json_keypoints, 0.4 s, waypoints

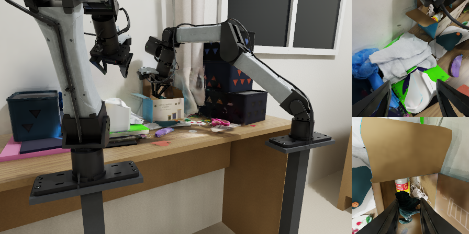R 465 5 121, 29 21 -93, 95 8 32, 33. L 302 198 218, 60 -21 -77, -52 -84 -17, 67. Camera -485 322 251, 89 -38 -23, -40 -92 0
{"right": {"points": [429.7, -20.0, 233.2, 440.2, 2.7, 112.9, 489.8, 7.0, 129.5]}, "left": {"points": [230.1, 223.4, 311.0, 279.3, 161.2, 211.0, 324.7, 234.1, 226.0]}}

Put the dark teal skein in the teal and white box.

{"right": {"points": [446.6, -15.2, 188.9, 462.0, 4.3, 70.5, 492.6, 6.8, 79.1]}, "left": {"points": [230.2, 223.5, 311.0, 278.6, 160.6, 210.9, 324.5, 233.4, 225.5]}}
